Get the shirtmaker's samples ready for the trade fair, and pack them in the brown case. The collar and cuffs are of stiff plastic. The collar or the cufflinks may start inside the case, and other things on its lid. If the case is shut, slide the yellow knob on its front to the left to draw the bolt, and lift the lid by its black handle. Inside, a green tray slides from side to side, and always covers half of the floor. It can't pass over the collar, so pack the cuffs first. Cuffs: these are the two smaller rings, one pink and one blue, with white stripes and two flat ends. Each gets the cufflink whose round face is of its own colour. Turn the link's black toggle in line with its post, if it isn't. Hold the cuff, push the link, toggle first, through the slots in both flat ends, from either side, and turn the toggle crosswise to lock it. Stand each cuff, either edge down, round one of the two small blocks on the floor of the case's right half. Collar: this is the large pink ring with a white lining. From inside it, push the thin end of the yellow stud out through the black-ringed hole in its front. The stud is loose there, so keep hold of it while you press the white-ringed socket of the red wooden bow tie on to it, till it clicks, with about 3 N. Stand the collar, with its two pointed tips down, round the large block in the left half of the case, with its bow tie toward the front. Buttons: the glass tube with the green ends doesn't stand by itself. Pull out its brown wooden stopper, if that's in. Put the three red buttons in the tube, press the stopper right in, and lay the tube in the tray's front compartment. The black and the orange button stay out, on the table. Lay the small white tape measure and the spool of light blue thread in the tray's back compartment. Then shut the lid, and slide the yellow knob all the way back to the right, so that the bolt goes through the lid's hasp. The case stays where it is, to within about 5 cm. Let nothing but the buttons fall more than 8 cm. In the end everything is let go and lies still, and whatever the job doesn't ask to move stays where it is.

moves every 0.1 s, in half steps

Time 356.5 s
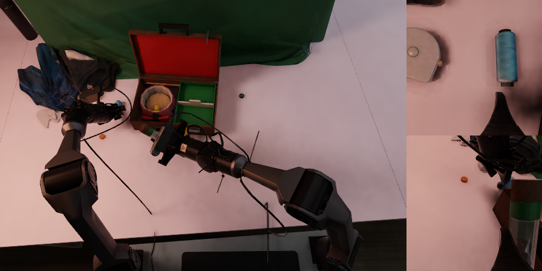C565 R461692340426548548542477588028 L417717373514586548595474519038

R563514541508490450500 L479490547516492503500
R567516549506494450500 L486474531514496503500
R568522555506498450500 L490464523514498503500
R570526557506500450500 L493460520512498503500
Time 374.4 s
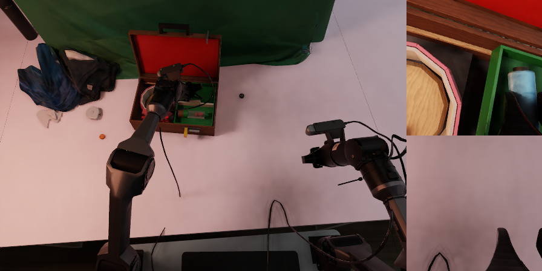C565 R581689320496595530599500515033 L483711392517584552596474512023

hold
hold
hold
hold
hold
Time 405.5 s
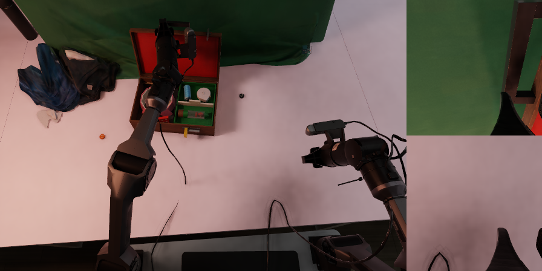C565 R581689320496595530599500515032 L468659417486523596498597477030

L517480493504504498500
L515480493504504498500
L515480493504504498500
L515480493504504498500
L515480493504504498500
L515480493504504498500
L512482495
L510486495
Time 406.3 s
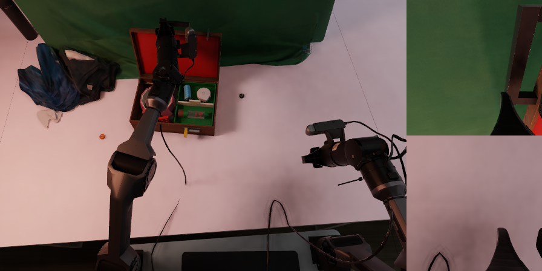C565 R581689320496595530599500515032 L469658417487522597498597477030

L510488497
L510488497
L510486497
L510486497
L510488497
L510488497
L510486497
L510486497
L510488497
L510488497
L510488497
L510486497
L510488497
L508488497
L508488497
L506488496
L506490496
L506490498
L506492498
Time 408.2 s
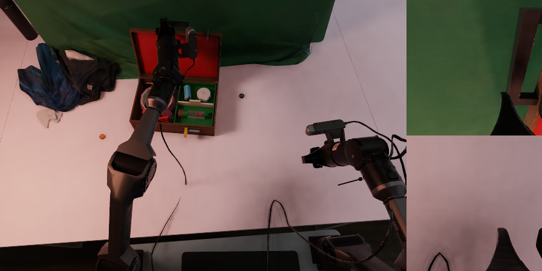C565 R581689320496595530599500515032 L469657417488522597498597478030

L506492498
L506492502504502500500
L505494508
L507494515506502500500
L507498521508502501500
L504502522508502501500
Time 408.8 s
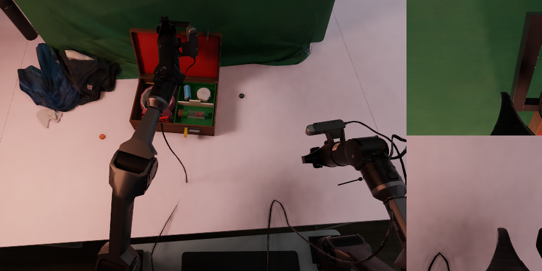C565 R581689320496595530599500515032 L470657419488519597498598480030

L504502522508502499500
L501498516
L501496514
L501496516506500498500
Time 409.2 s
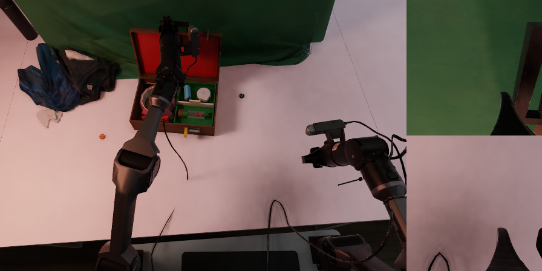C565 R581689320496595530599500515032 L471658421489517598498599483030

L499496514
L497502514504500500500
L495502516
L495500512
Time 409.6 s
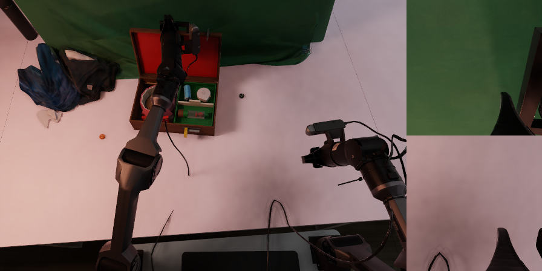C565 R581689320496595530599500515032 L472658423490514598498599485030

L495500508
L494502504
L492500501
L492502501
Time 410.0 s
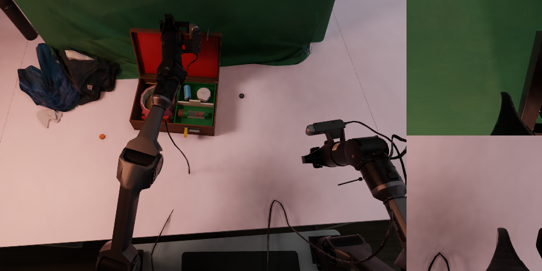C565 R581689320496595530599500515032 L472658424490514599498599486030

L492502501
L492500501
L492500501
L492502501
L492502499
L492502501
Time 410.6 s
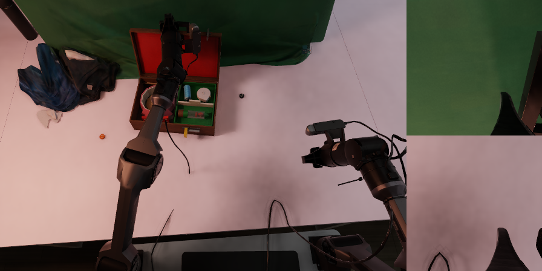C565 R581689320496595530599500515032 L472658424490514599498599486030

L492502501
L492500499
L492502499
L492502501
L492502501
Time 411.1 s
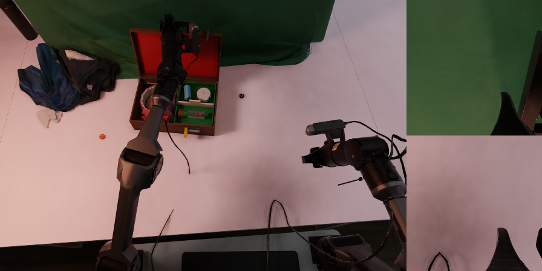C565 R581689320496595530599500515032 L472658424490514599498599486030

L492502499
L492502499
L492502501
L494502502
L494500502
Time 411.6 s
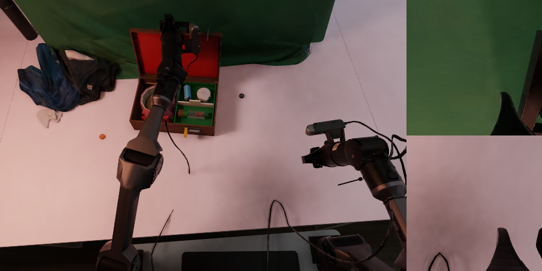C565 R581689320496595530599500515032 L472658424490514599498599486030

L494500502
L492500499
L492502499
L492502499
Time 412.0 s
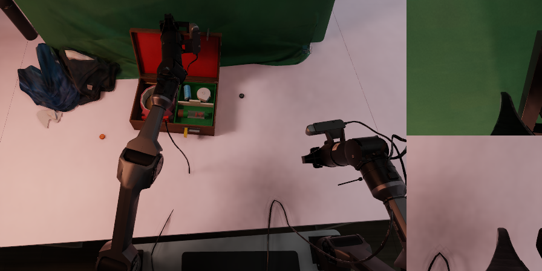C565 R581689320496595530599500515032 L472658424490514598498599486030

L492502499
L494502500
L494502502500498500495
L494502502500498500495
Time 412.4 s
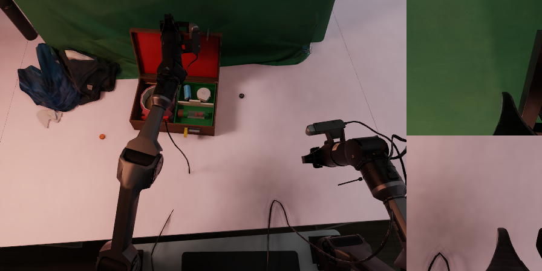C565 R581689320496595530599500515032 L472658424490514598498599486026

L494500500500500500492
L494502502500500500492
L494502502500500500492
L494494500502500500492
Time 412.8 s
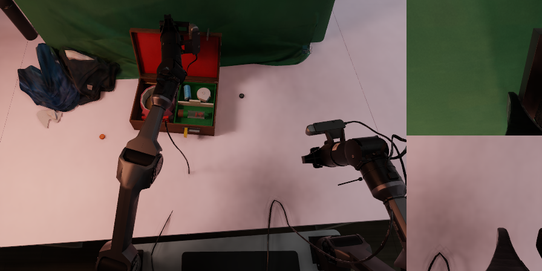C565 R581689320496595530599500515032 L472658424490514598498599485015

L496496500502500498493
L496498500500498498495
L496500500500498500495
L496500500500498500495
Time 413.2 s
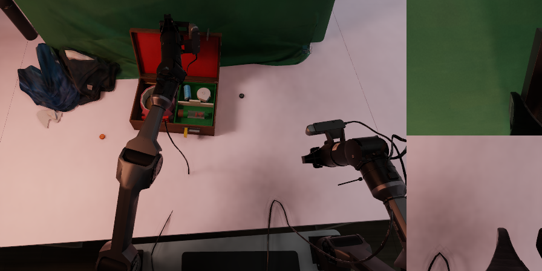C565 R581689320496595530599500515032 L472658424490514599498599486013

L494500500500498498495
L494500500500498500506
L494500500
L495498492496498500500
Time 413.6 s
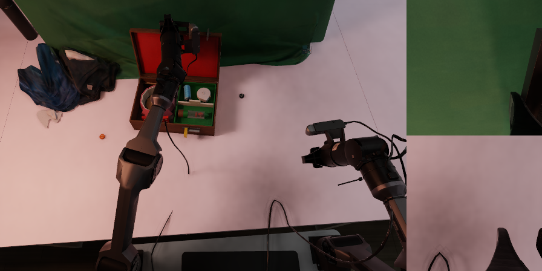C565 R581689320496595530599500515032 L472658424490514599498599486013

L493498483494498500500
L491496465484498501500
L488494449478498502500
L485496429470498504500
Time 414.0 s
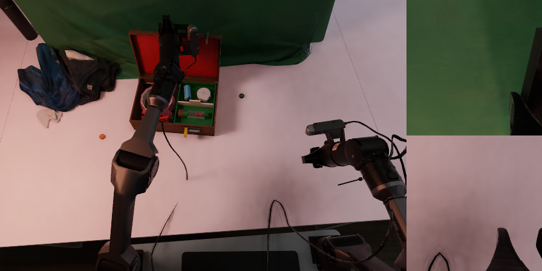C565 R581689320496595530599500515032 L471657419491521597498598479013

L484498415464498505500
L485500431469496506500
L485506427472496504506
L486512419472496504500
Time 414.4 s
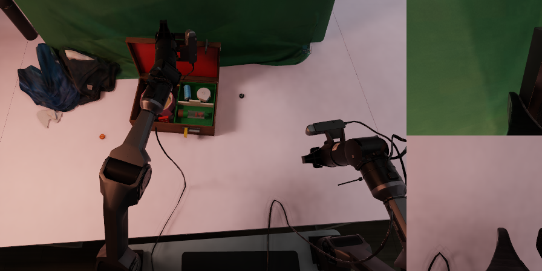C565 R581689320496595530599500515032 L470656407491535593497593465016

L484516417471496506506
L484522413471498506500
L485530411472498504500
L484532417474498504500
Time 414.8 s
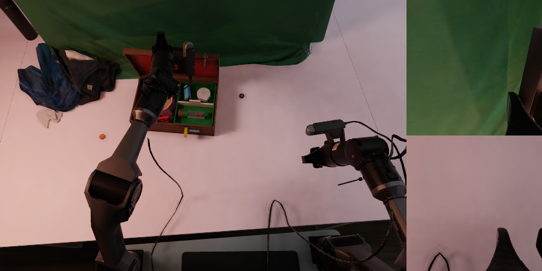C565 R581689320496595530599500515032 L469658394490546588496588453017

L486542419473498506500
L486550417473498506500
L486552421473498506500
L488560423473496506500
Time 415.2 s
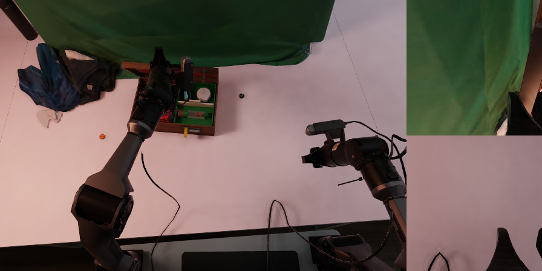C565 R581689320496595530599500515032 L467662382490555583495583444016

L488568423473496506500
L487570429474498504500
L489578431474498504500
L489582435474498504500
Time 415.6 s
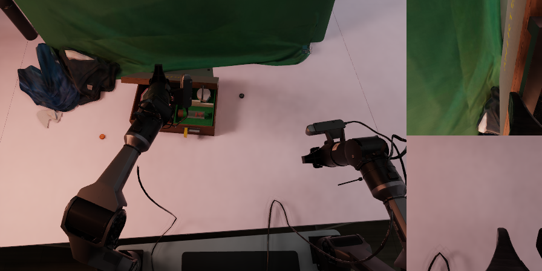C565 R581689320496595530599500515032 L466670371489563577494576436013

L488582439476498504500
L490588445478498504506
L492590447480498505500
L492590451480498505500
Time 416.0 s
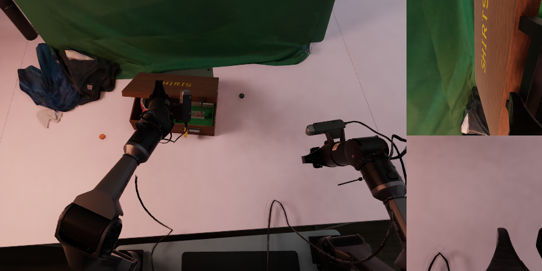C565 R581689320496595530599500515032 L465680363488569572494571430014

L491602453480498505500
L491610455478498504506
L493610459478498504500
L492608467480498505500
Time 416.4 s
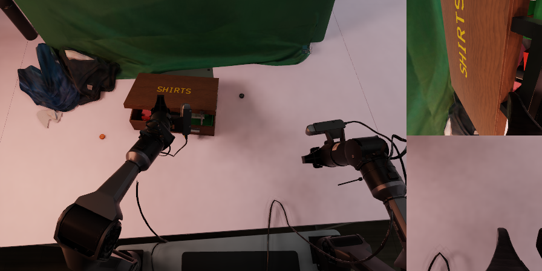C565 R581689320496595530599500515032 L465691357488573567493566426016

L494602473482498505506
L495590480484498505500
L495578486488500503500
L497562492490500503500
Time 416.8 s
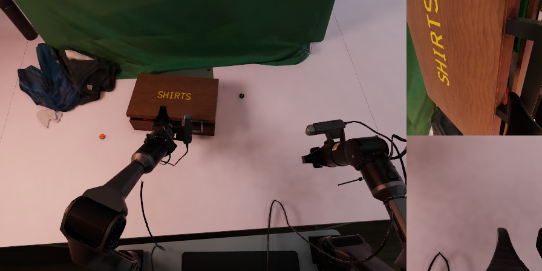C565 R581689320496595530599500515032 L464703354486577562493562422016

L496552494492500501500
L498544496494500502500
L498538496
L498536496
